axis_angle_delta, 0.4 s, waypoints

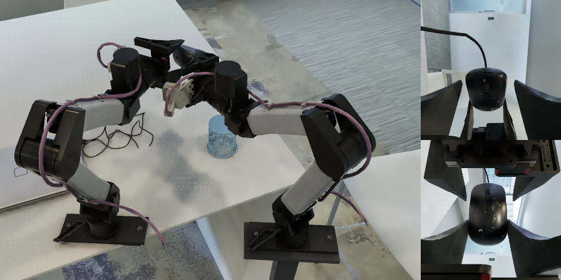R 335 21 275, 77 64 -3, 3 0 100, 62. L 365 72 276, 92 -39 -2, 2 0 100, 86. Camera -581 -61 938, 70 4 -71, 5 -100 0

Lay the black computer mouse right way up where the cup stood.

right position: 1.9 -1.0 2.0; rotation: -0.31 -0.94 0.16 3.7; gripper: 2.2
left position: -3.9 1.8 0.1; rotation: 0.78 0.13 -0.61 0.9; gripper: 8.7
